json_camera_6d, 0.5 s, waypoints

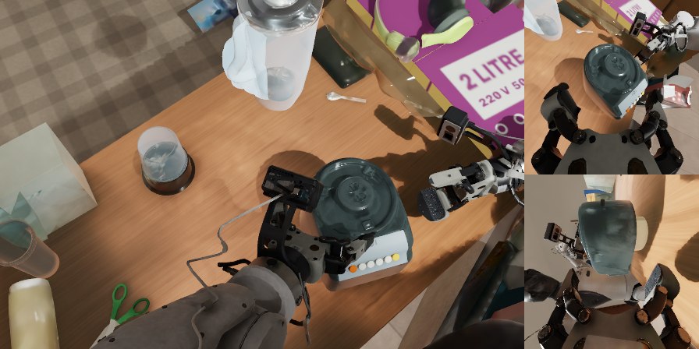R 261 37 806, -96 29 4, 15 39 91, 119. L 96 66 706, 52 -43 73, 85 26 -45, 119. Camera 847, 0 -43 -90
{"right": {"position": [0.261, 0.037, 0.806], "rotation": [-0.245, -0.875, 0.418, 0.152, 0.391, 0.908], "gripper": 0.119}, "left": {"position": [0.096, 0.066, 0.706], "rotation": [-0.001, -0.863, -0.505, 0.851, 0.264, -0.453], "gripper": 0.119}}

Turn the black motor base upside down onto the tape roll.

{"right": {"position": [0.261, 0.037, 0.806], "rotation": [-0.244, -0.875, 0.417, 0.151, 0.391, 0.908], "gripper": 0.120}, "left": {"position": [0.041, 0.077, 0.727], "rotation": [-0.246, -0.966, -0.083, 0.572, -0.076, -0.817], "gripper": 0.119}}
